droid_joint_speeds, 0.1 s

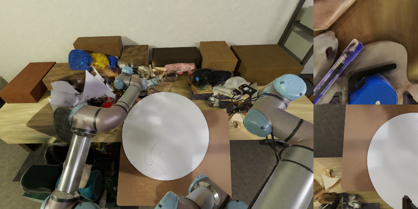R joints 44 -126 111 -94 -70 -41, 375 -368 728, 46 2 -89, 1 100 3, 88. L joints 77 -30 40 -91 -76 -95, 837 313 365, -9 28 -96, -98 14 13, 88. Camera -117 -4 1304, 70 2 -72, 0 -100 -3

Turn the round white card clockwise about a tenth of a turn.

[0.00, 0.00, 0.00, 0.00, 0.00, 0.00, 0.00, 0.00, -0.03, -0.15, 0.20, 0.00, 0.00, 0.00]
